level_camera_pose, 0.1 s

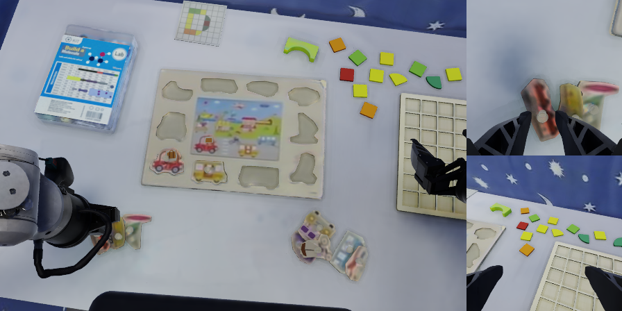R 311 662 250, -18 59 79, 98 3 20, 82. L -226 763 138, 15 99 3, 98 -15 8, 24. Camera 794, 0 94 33, 100 0 0
R578666312482559579598503520082 L443691284515599503598485508024

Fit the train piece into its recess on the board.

L443693284515599503598485508024
